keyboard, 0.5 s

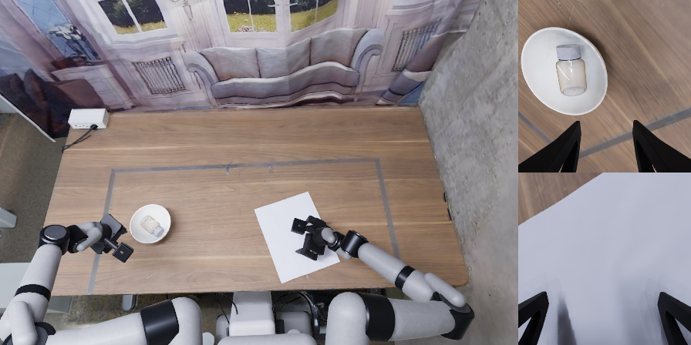R 132 1186 335, -55 82 15, 27 0 96, 89. L -446 1058 311, 15 97 19, -60 24 -76, 42. Camera 1221, -1 89 45, 100 1 0

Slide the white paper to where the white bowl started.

R> a3 f9 w1 x49 L> x1
